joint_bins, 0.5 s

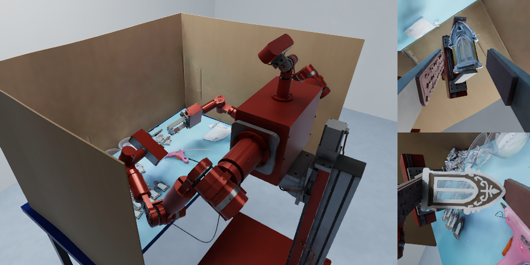R joints 132 -95 -82 -61 60 76 -14, 536 -51 150, 37 88 -29, 37 -43 -82, 79. L joints -118 -92 115 -75 -83 57 -78, 525 17 160, 20 -97 -13, 84 10 53, 44. Camera -256 804 924, 49 -67 -56, -81 -59 0

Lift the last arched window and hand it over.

135 132 107 94 72 138 184 184 99 134 139 153 134 151 158 115
